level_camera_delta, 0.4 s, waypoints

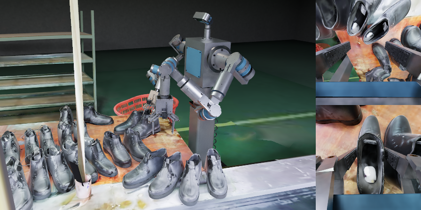R -82 790 1845, -35 88 -31, -67 0 75, 65. L 26 655 1363, -2 98 17, -100 -1 -9, 91. Camera 887, 0 34 94, 100 0 0

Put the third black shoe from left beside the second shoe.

R500481502500500500459 L500500500500500500502
